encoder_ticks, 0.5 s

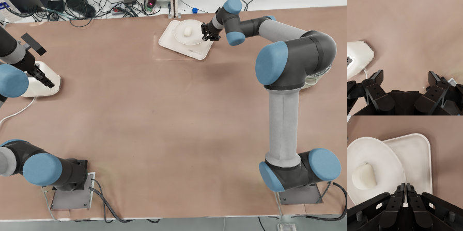R joints -169 -44 77 -140 -74 48, 743 -162 73, 21 33 -92, -51 -76 -39, 4. L joints -204 -117 115 -89 -89 18, 333 521 340, 2 0 -100, -67 -74 -2, 85. Camera -106 -11 1022, 37 4 -93, -1 -100 -4
130,1553,2922,456,1209,2591,4,-278,718,3358,1031,1032,2249,85

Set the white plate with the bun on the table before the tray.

129,1548,2921,456,1210,2591,0,-278,718,3358,1031,1032,2249,85
